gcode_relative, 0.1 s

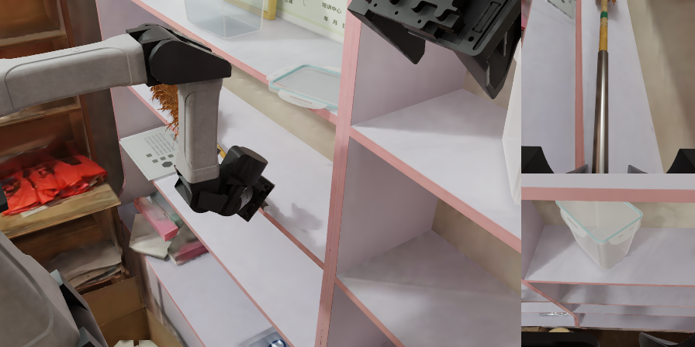R 341 -224 833, 77 0 -64, -1 -100 -1, 73. L 509 289 329, 63 65 -43, 63 -9 77, 44. Camera 15 -466 988, 45 70 -55, 84 -54 0

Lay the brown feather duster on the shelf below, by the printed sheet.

T2 G91 G1 X1.6 Y-0.5 Z1.2 A0.0 B0.0 C0.0 S44.2
